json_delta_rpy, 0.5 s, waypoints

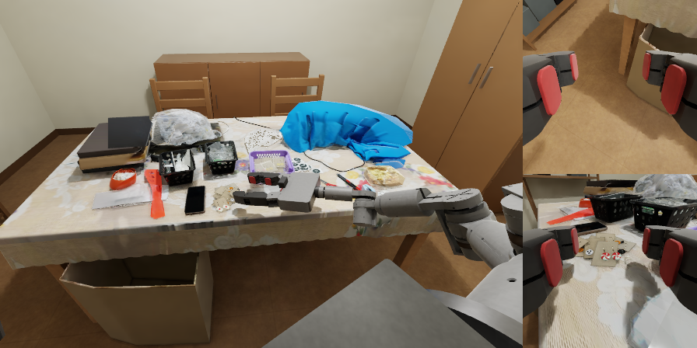R 813 -388 55, 79 56 -23, 58 -81 0, 106. L 692 445 3, 72 5 -69, 2 -100 -5, 106. Base. Head -32 36. Camera 123 -30 682, 68 -43 -59, -53 -85 1

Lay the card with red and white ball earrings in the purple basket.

{"right": {"position": {"x": 6.0, "y": 0.3, "z": -4.2}, "rotation": {"roll": 0.2, "pitch": -0.4, "yaw": 0.0}}}
